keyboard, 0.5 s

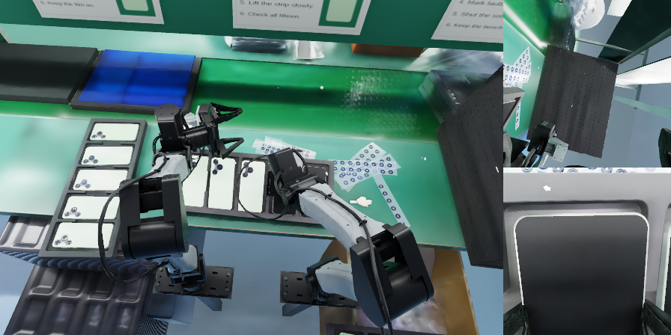R 114 764 400, 5 83 55, 100 0 -9, 70. L -29 613 489, 92 6 38, -2 -97 22, 97. Camera 832, 1 86 51, 100 -1 0

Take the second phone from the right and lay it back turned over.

R> x11
